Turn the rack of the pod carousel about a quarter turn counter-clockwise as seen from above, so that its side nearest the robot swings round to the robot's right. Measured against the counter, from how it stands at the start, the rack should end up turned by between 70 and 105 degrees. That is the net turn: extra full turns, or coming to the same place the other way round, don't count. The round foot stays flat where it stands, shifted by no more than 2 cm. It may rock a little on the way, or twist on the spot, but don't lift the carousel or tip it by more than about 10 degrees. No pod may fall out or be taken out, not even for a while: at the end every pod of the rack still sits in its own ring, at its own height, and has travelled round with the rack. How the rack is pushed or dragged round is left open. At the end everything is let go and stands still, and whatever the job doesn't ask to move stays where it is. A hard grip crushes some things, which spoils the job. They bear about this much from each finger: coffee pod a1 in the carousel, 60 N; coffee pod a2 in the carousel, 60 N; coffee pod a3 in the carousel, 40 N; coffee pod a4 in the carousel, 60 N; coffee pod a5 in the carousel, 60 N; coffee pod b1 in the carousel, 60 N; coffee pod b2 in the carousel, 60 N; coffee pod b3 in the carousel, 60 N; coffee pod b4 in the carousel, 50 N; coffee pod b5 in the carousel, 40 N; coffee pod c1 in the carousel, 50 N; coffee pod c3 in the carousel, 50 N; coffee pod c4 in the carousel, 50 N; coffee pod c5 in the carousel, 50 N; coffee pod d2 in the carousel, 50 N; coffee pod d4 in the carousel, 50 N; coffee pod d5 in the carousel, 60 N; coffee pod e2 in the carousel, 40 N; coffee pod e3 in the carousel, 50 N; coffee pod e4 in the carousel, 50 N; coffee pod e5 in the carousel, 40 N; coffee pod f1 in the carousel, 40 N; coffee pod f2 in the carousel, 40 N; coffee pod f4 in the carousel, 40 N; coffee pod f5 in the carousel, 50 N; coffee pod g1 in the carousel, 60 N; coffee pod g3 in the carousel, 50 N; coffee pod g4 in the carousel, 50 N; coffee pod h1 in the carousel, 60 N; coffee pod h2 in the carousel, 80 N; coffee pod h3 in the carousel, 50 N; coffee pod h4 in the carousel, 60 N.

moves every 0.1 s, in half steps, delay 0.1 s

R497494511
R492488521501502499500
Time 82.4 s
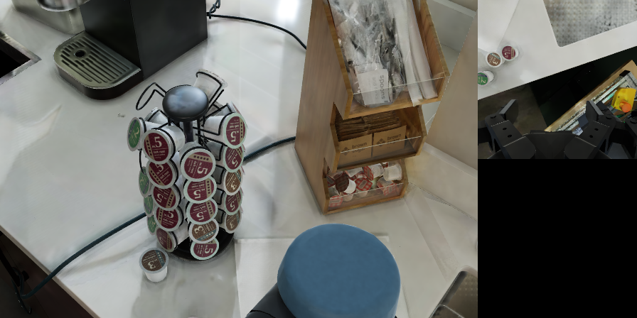C551 R516655290500600499550499413085

R480472552502504496500
R470458581503508494500
R456442616503510492500
R446432643504512490500
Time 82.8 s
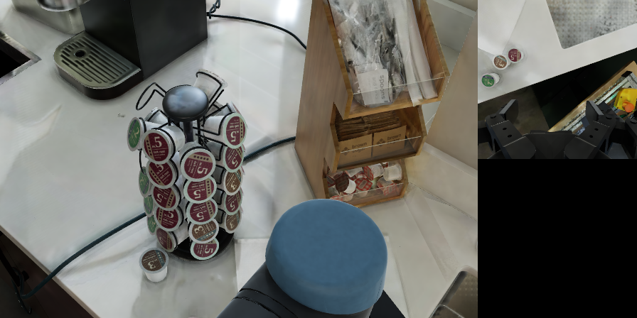C551 R514652297501600500548499412085

R438430664505514487500
R432430675506514486500
R429434684506514486500
R428438688506514486500
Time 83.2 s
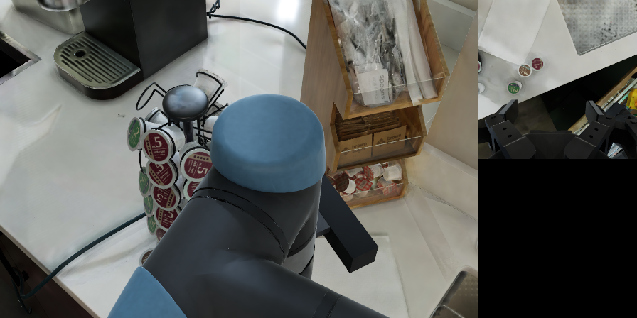C551 R507643317507600501543498410085

R428446691506514486500
R426452692506516486500
R425460693506516486500
R425464693506516486500
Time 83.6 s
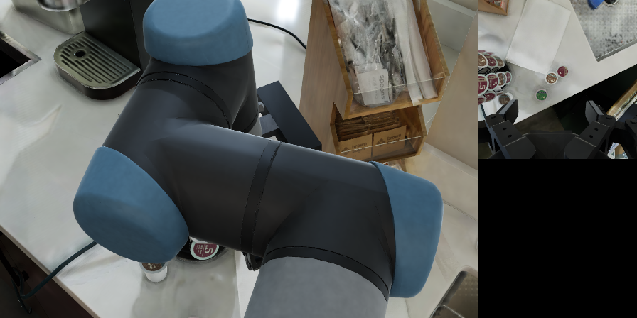C551 R499636340513599504537499407085

R423472695506516486500
R423478695506514486500
R426486686505514487500
R428492679505514487500
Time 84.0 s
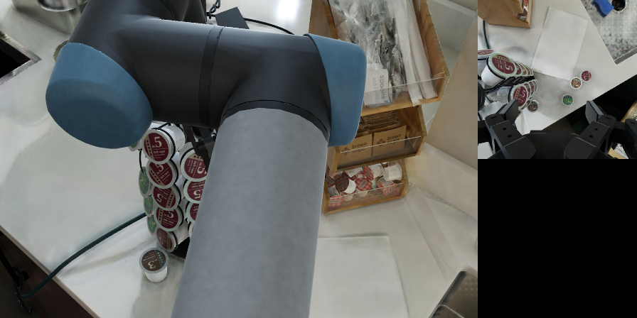C551 R490632364519598505531499405085

R437498657503512489500
R444502636503510492500
R459504602502508493500
R469504574502506496500
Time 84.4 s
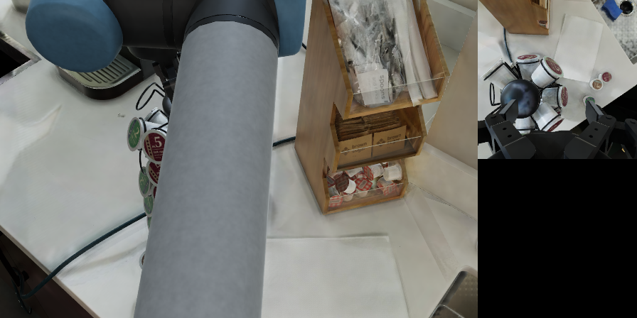C551 R484631381523597506526500404085

R480506546
R487504527
R491504514
R494504506
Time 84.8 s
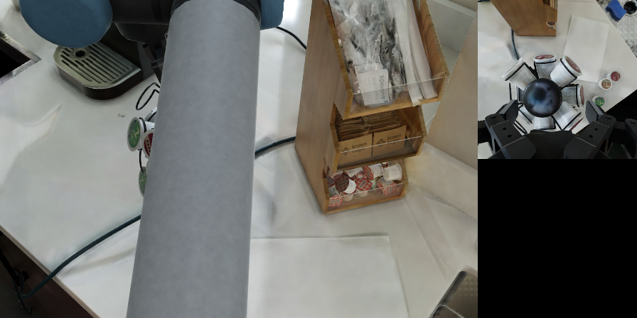C551 R481631388524597506524500403085

R497504503
R497506500
R497504500
R499504499
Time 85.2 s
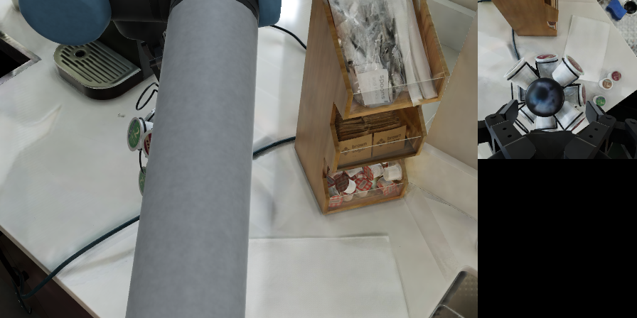C551 R481631388525597506524500403085

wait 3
R497506506
R495512513
R495528518
R498542524
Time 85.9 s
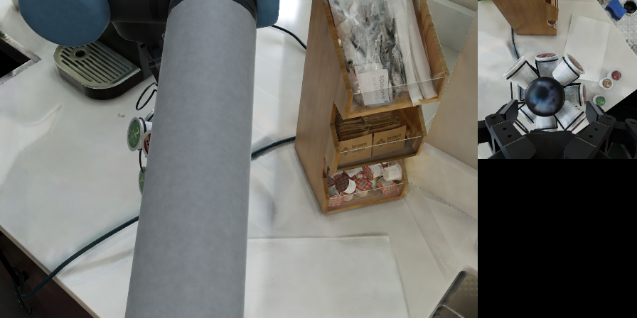C551 R480632389525597506524500403085

R504554521
R508564517
R512564513
R514562509
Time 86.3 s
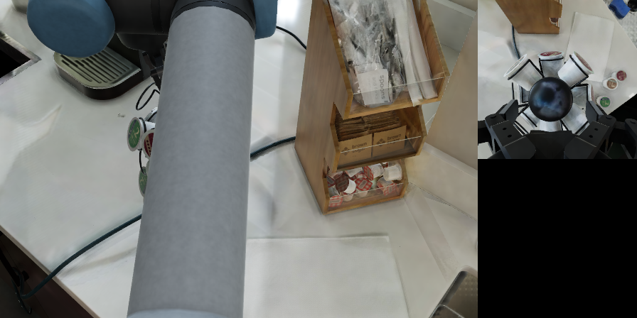C551 R480639391525597506524500403085

R514548506
R513534505
R511522503
R508512503
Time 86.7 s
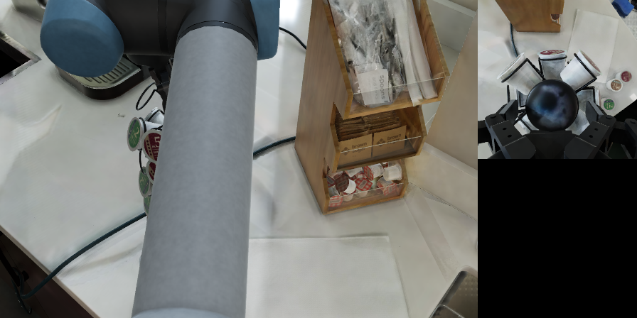C551 R481645392525597506524500403085

R507506502
R507504502
R506502500500500500460
R506500500500500500460
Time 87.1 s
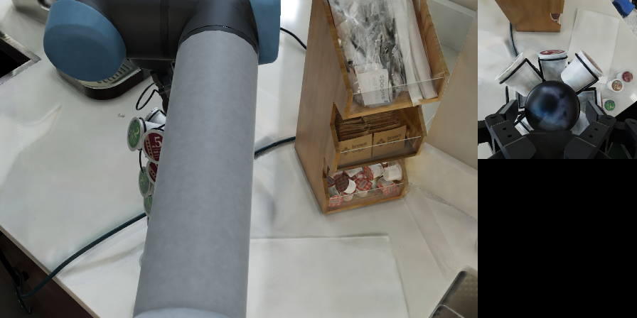C551 R481646392525597506524500403085

R506500500500500500460
R504500502
R503498500501500499460
R500500500500500500460
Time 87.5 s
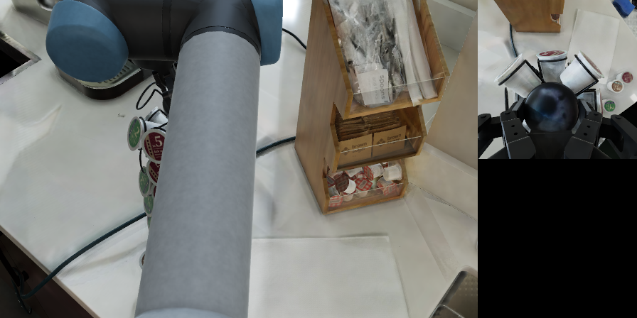C551 R482646392525597506524500403063

R500500500500500500460
R499498499500500500460
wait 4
R499500499500494500490
R500500500500488500490
R499500501500468500490
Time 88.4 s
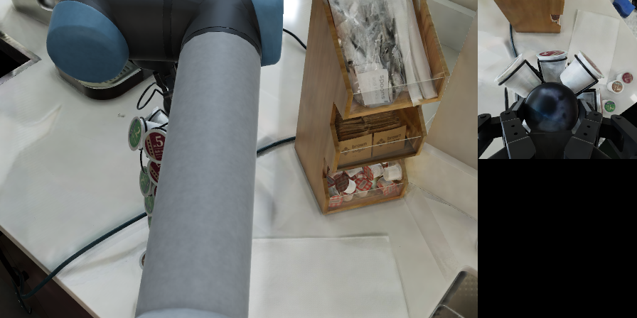C551 R482646392525597506525500403063

R499500501500450500490
R499500501500430500490
R499502501500414500490
R499502501500404500490
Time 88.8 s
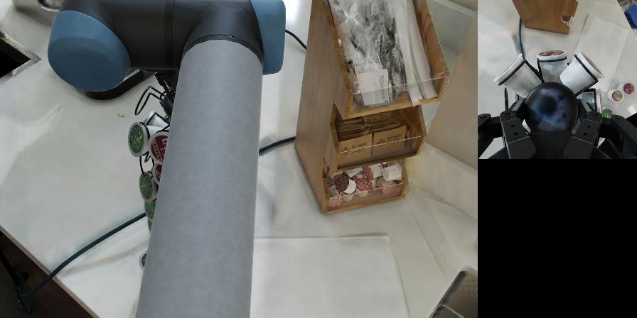C551 R482646392523597511546500411063

R499502501500398500490
R499504501500396500490
R499504501500394500490
R499504501500392500490
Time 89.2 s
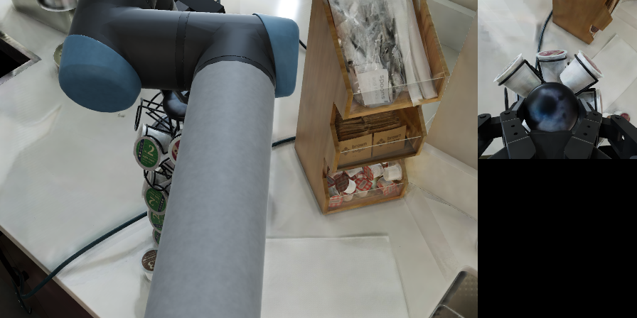C551 R482646392516597520579500438063

R499504501500392500490
R499504501500392500490
R499504501500392500490
R500504500500404500490
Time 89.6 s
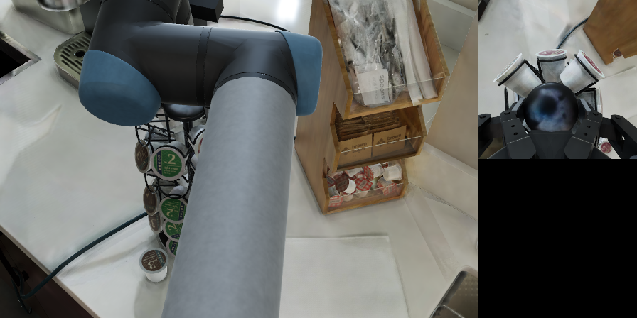C551 R481646392505597524598500479063

R500504500501414501490
R500504500501434501490
R500504500501450501490
R501504501500468500490
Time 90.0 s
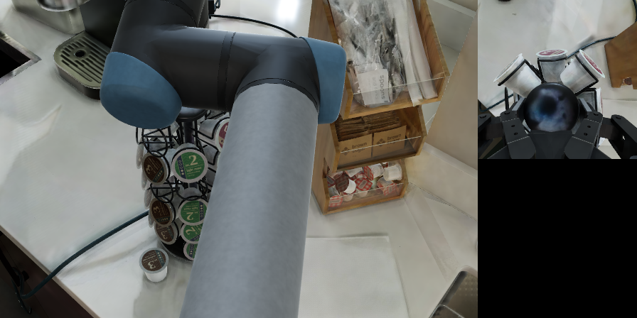C551 R481646392497597525599500513063

R501504501500482500490
R501504501500490500490
R501504501
R501504501
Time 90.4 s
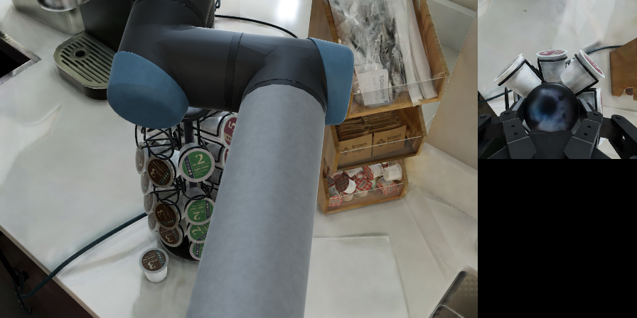C551 R481646392495597525598500520063

R501504501
R501504501
R501504501
R501504501500500500522
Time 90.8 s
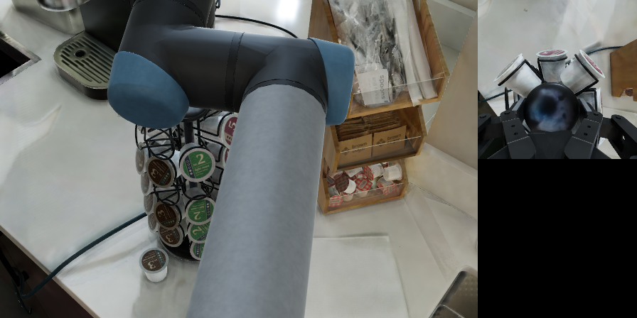C551 R481646392495597525598500521063

R501504501500500500522
R501504501500500500522
R501504501500500500522
R503504500500500500520
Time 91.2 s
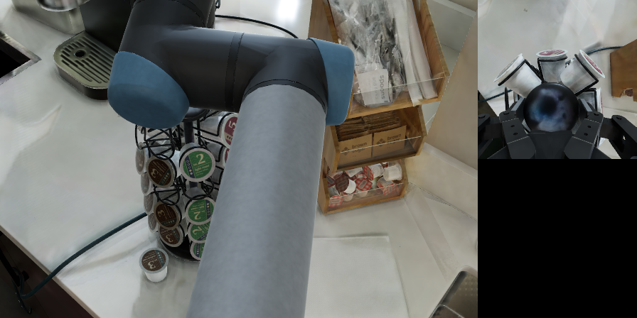C551 R481646392495597525598500521080

R501504501500500500505
hold
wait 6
R500492497
R500486494
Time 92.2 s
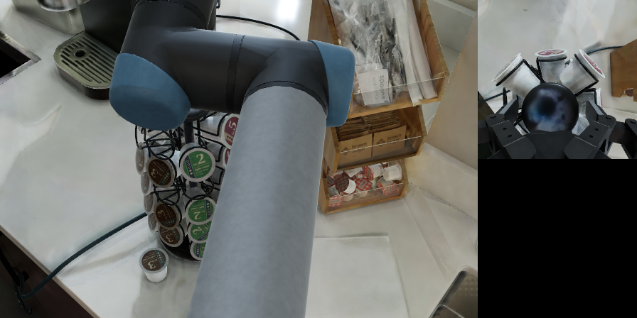C551 R481647393495597525598500521085

R502466490
R503446486
R503430483
R503420480
R503426483
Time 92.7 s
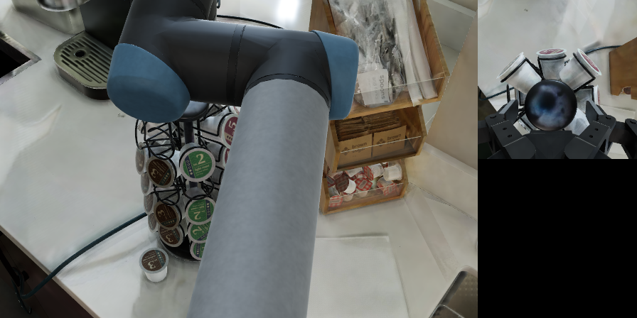C551 R481643391494597525598500521085

R503434483
R502450487
R502464490
R500476494
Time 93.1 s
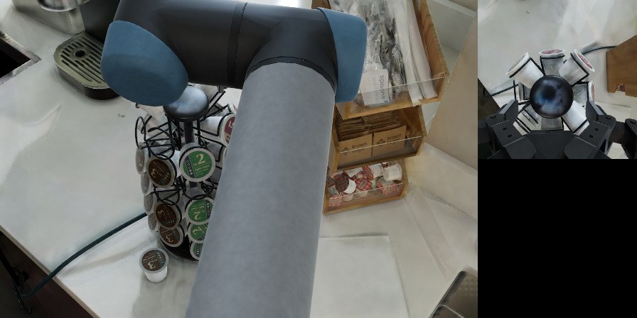C551 R482636390494597524598500521085

R500482497
R500486497
R501488499
R501492499
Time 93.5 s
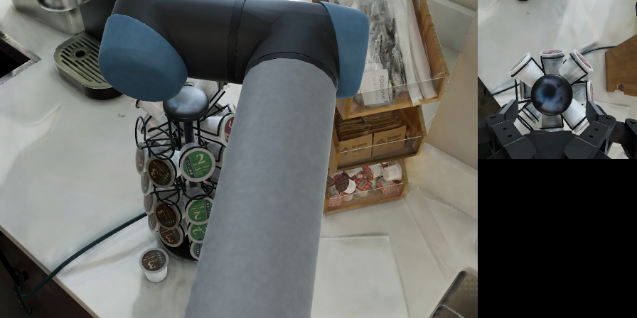C551 R482634389495597525598500521085

hold
hold
hold
hold
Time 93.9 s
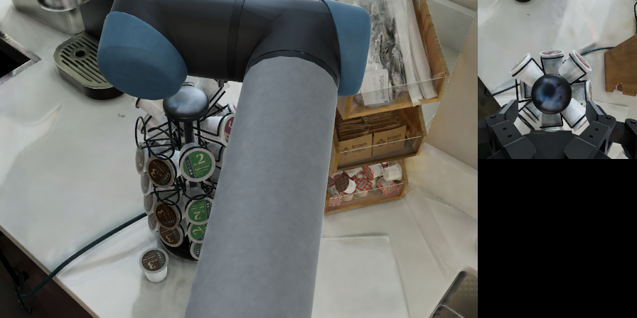C551 R482633389495597525598500521085

hold
hold
hold
hold
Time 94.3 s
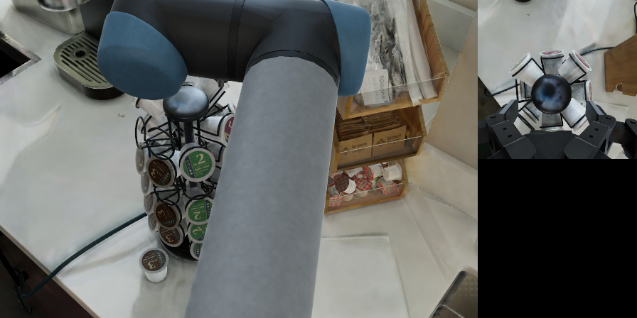C551 R482633389495597525598500521085

hold
hold
hold
hold
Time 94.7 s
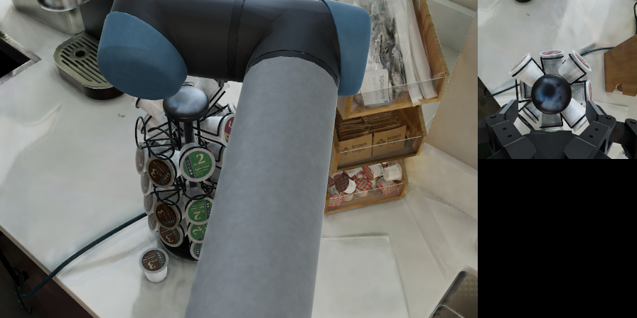C551 R482633389495597525598500521085

hold
hold
hold
hold
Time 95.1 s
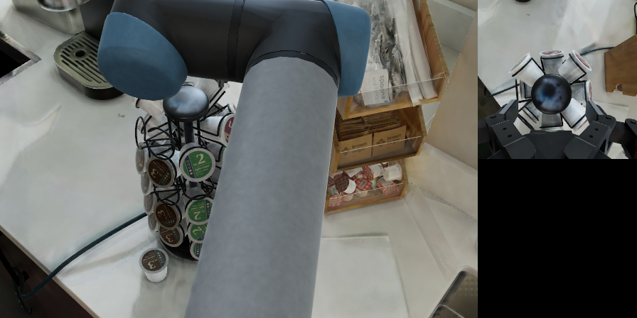C551 R482633389495597525598500521085

done
